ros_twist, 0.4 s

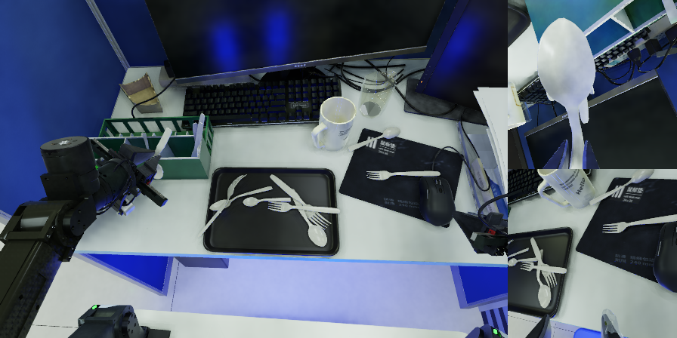R 208 -278 203, 67 45 -59, 16 -86 -48, 30. L 315 267 203, 77 -26 -58, 52 78 35, 10. Camera -2 3 723, 49 11 -87, 7 -99 -9

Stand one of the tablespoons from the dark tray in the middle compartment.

right_twist: {linear: {x: 0.000, y: 0.000, z: 0.000}, angular: {x: 0.00, y: 0.00, z: 0.00}}
right_gripper: {position: 0.030}
left_twist: {linear: {x: 0.049, y: 0.129, z: 0.031}, angular: {x: -0.36, y: -0.19, z: 0.22}}
left_gripper: {position: 0.000}
